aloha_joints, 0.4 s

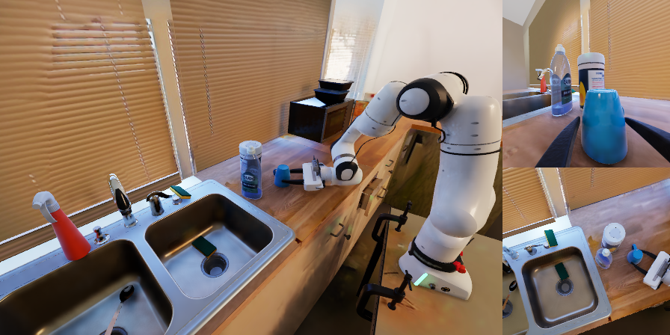R joints -19 17 -7 -141 128 107 -113, 599 -95 300, 91 40 -9, 40 -91 0, 81. Camera 250 736 855, 48 -73 -49, -84 -54 -1
[-0.332, 0.304, -0.114, -2.470, 2.235, 1.867, -1.979, 0.99]

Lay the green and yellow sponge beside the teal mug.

[-0.397, 0.157, -0.164, -2.602, 2.114, 1.844, -1.947, 1.00]
